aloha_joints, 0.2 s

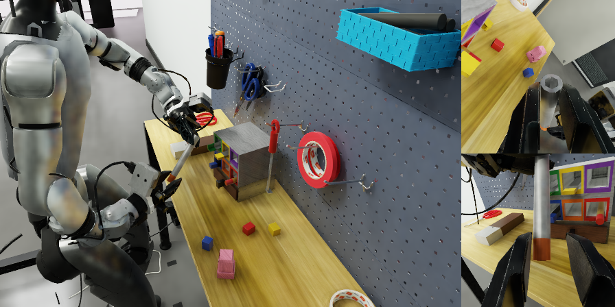R joints -6 -19 56 43 37 -65 15, 192 -28 102, 76 65 5, 65 -74 -19, 29. L joints -42 58 -61 3 -88 14 -31, 250 15 164, 22 -93 -31, -59 -38 71, 15. Camera 162 -711 605, 20 81 -55, 97 -24 0
[-0.732, 1.005, -1.056, 0.048, -1.538, 0.249, -0.544, 0.18, -0.111, -0.324, 0.969, 0.746, 0.652, -1.126, 0.257, 0.36]

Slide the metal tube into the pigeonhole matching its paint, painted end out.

[-0.732, 1.005, -1.056, 0.048, -1.538, 0.249, -0.544, 0.00, -0.111, -0.311, 0.978, 0.767, 0.640, -1.113, 0.252, 0.33]
